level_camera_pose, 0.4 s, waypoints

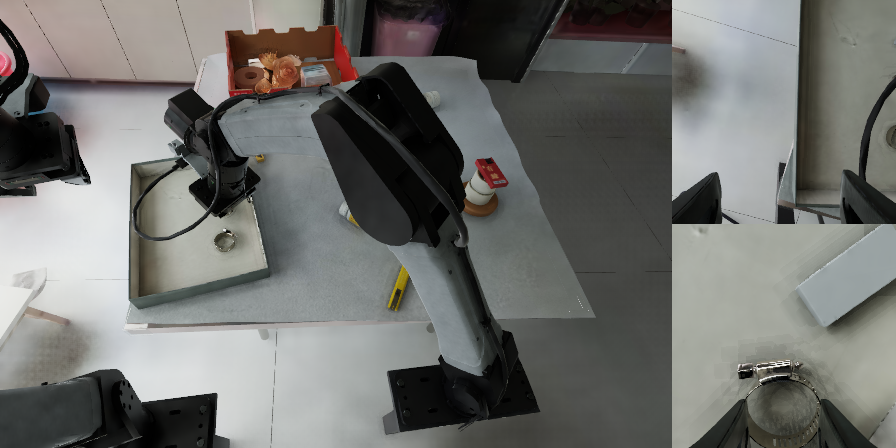R -180 525 402, -27 94 22, 62 0 78, 35. L -334 347 293, -11 94 31, 94 0 34, 59. Camera 556, 5 82 57, 100 -6 0
R455631351473594522562500578035 L417587323489594531594500534059

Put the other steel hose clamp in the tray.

R454631350473594521562500579024
